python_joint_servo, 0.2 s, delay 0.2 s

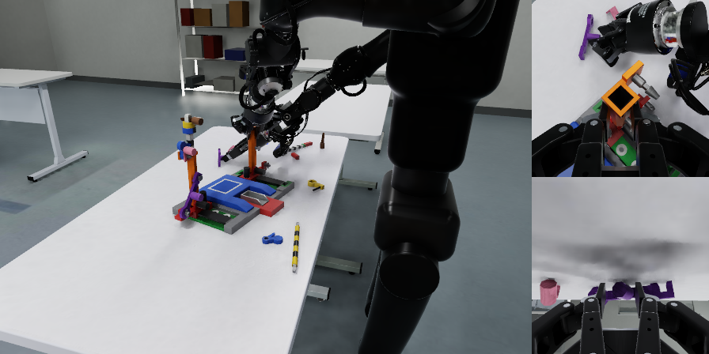R joints 55 9 -19 10 120 1 6, 595 -170 17, 79 8 -61, -10 99 -1, 36. L joints -94 4 34 -74 63 -2 1, 448 -41 148, 40 -57 -72, -82 -58 1, 22. Camera 28 912 470, 34 -85 -40, -93 -37 0
right.servo_j([0.960, 0.165, -0.328, 0.180, 2.103, 0.010, 0.099])
right.gripper.move(0.036)
left.servo_j([-1.643, 0.071, 0.585, -1.286, 1.102, -0.029, 0.020])
left.gripper.move(0.022)

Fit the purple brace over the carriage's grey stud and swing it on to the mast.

right.servo_j([0.958, 0.167, -0.325, 0.175, 2.105, 0.008, 0.098])
right.gripper.move(0.037)
left.gripper.move(0.000)
